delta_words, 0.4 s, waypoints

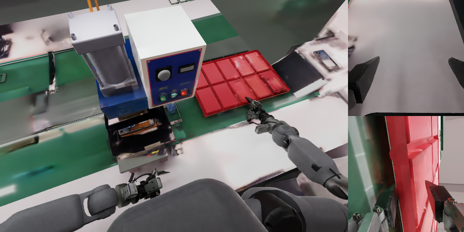R 428 847 556, -28 36 89, -12 -93 34, 39. L -8 798 96, 77 57 28, 34 -1 -94, 87. Camera 880, 0 88 47, 100 0 0

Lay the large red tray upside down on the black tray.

R right 10 up 16 near 33 tipaway 0 open 1 L open 1
